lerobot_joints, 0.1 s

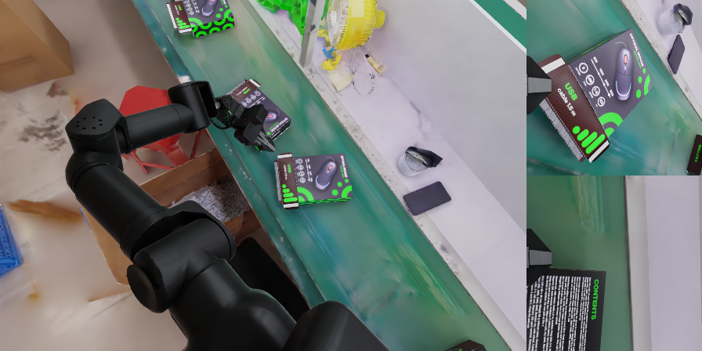R joints 39 -37 -17 -126 -63 36 -33, 323 -404 58, 65 -18 -74, -27 -96 -1, 0. L joints 38 74 13 -95 36 -8 -55, 337 385 127, 27 -71 -66, -93 -36 0, 0. Camera 93 144 920, 20 22 -95, 74 -67 0
{"right_j1.pos": 39.3, "right_j2.pos": -37.4, "right_j3.pos": -16.7, "right_j4.pos": -126.2, "right_j5.pos": -63.2, "right_j6.pos": 36.3, "right_j7.pos": -33.1, "right_grip.pos": 0, "left_j1.pos": 38.0, "left_j2.pos": 74.3, "left_j3.pos": 13.1, "left_j4.pos": -94.7, "left_j5.pos": 36.0, "left_j6.pos": -8.2, "left_j7.pos": -55.2, "left_grip.pos": 0}

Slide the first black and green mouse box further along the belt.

{"right_j1.pos": 40.6, "right_j2.pos": -37.8, "right_j3.pos": -14.8, "right_j4.pos": -128.4, "right_j5.pos": -58.8, "right_j6.pos": 34.6, "right_j7.pos": -33.5, "right_grip.pos": 0, "left_j1.pos": 38.0, "left_j2.pos": 74.3, "left_j3.pos": 13.1, "left_j4.pos": -94.7, "left_j5.pos": 36.0, "left_j6.pos": -8.2, "left_j7.pos": -55.2, "left_grip.pos": 0}
